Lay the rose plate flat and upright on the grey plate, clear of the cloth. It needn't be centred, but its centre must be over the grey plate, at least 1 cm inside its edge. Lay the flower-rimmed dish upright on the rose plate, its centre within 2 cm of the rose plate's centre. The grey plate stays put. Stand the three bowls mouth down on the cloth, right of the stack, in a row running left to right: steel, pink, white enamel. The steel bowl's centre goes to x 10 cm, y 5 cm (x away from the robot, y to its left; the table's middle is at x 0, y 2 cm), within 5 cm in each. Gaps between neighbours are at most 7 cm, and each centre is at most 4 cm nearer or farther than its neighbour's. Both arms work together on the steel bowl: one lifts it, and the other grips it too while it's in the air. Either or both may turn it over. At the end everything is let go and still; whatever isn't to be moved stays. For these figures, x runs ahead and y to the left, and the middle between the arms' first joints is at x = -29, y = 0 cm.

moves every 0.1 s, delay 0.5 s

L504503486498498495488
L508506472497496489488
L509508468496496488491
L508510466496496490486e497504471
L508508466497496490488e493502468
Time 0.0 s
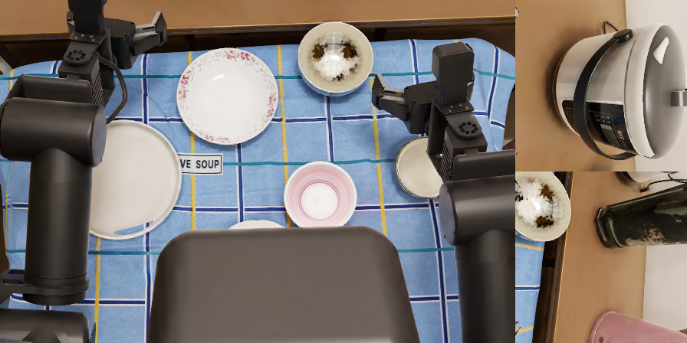C578 R555733342487558581599499517107e569699215 L445731367514556582599498485107e432699239

L506511463496497491491
L504507476497498494500
L505506476498497494488
L508505471498497492488e493498471
L510510463497497491492e490496465
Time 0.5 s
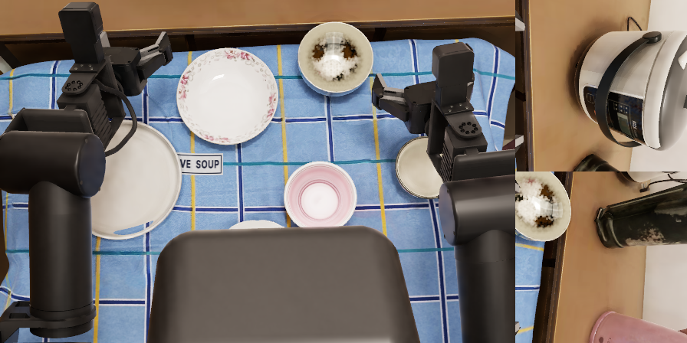C578 R555733342487558581599499517107e569699215 L450733354519557580598480491089e435701228

L503509475497498496500
L506508475497498495488
L508505471498497493488e494494471
L509509464497497492491e490491465
L505509474497499496500
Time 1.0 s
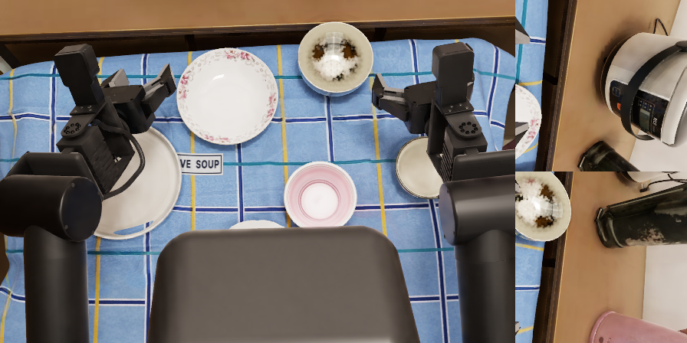C578 R555733342487558581599499517107e569699215 L453736340524558578594466497073e434701215

L506508475498499495487
L509506470498498493488e491489472
L510510463496497492492e488485467
L506508474497499496500
L507508474498499495488
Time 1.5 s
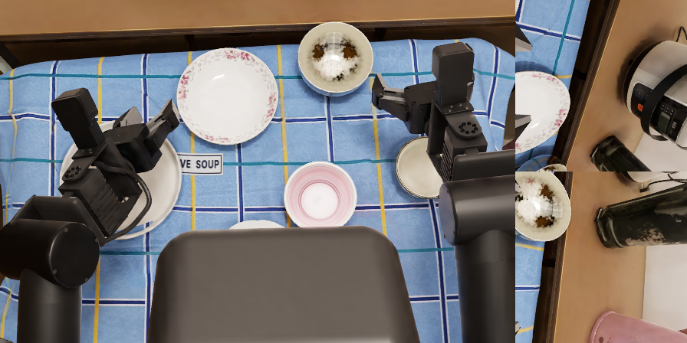C578 R555733342487558581599499517107e569699215 L456739326527559577590456503061e431698201

L509506470498498493488e489485475
L511510462496497492492e486481472
L507508474497499496500
L509507474498499495487
L510505470498498493487e490483480
